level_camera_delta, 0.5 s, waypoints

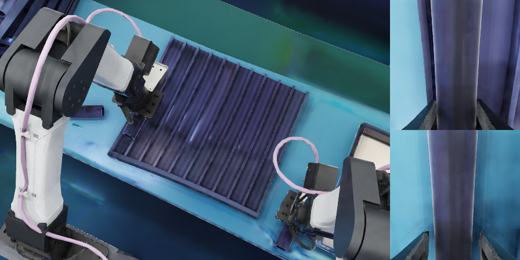R 236 938 126, 9 98 17, 87 1 -49, 44. L -122 912 382, 8 98 17, 90 0 -43, 31. Camera 959, 0 94 33, 100 0 0

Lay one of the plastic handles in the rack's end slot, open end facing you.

R500500500500500500497 L501499504501500500491
